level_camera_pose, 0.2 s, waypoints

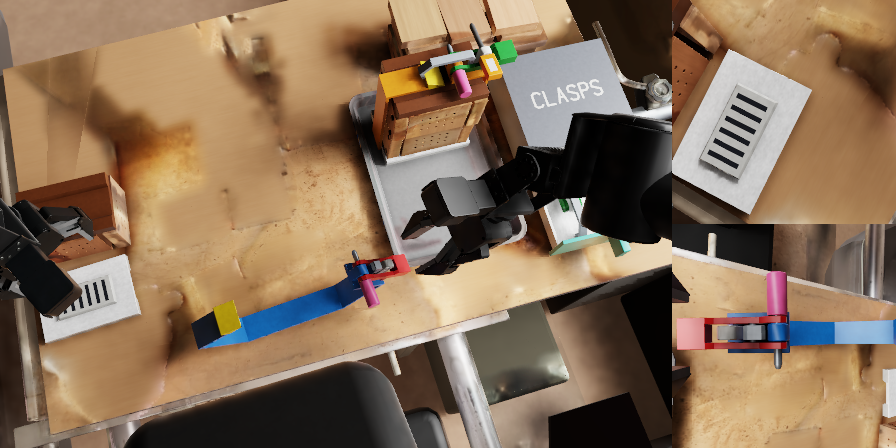R 112 818 231, -58 79 -21, -34 0 94, 42. L -373 842 221, 7 100 -2, -71 3 -71, 100. Camera 932, 0 95 31, 100 0 0
R528705308442579479466500594042 L407710305507600498429503429100

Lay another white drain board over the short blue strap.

L408711301503600499415502448100
